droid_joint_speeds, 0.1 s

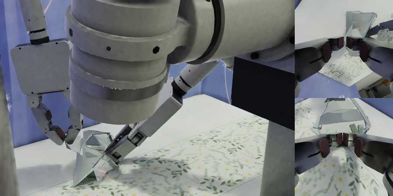R joints -19 93 142 93 12 -47 -85, 494 157 25, 43 51 -74, 75 -67 -2, 17. L joints 166 -105 -74 -36 152 75 39, 562 249 74, -10 -11 -99, -67 -73 15, 17. Camera -342 628 582, 75 -55 -37, -59 -81 0

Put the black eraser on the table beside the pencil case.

[0.01, -0.10, -0.03, 0.19, -0.10, -0.10, 0.07, 0.84, 0.00, 0.00, 0.00, 0.00, 0.00, 0.00, 0.00, 0.84]
